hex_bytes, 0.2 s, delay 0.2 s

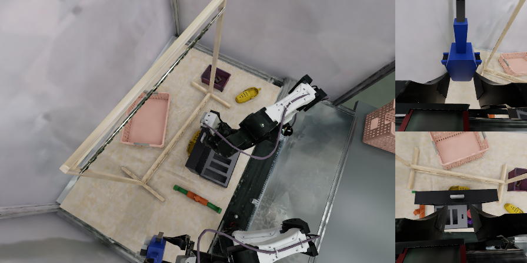R 52 765 220, -69 66 31, 42 0 91, 61. L -105 707 -170, -98 4 18, 18 0 98, 62. Camera 1007, 0 95 31, 100 0 0

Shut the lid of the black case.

7E87E18928238127F64D4800800800800800800C17
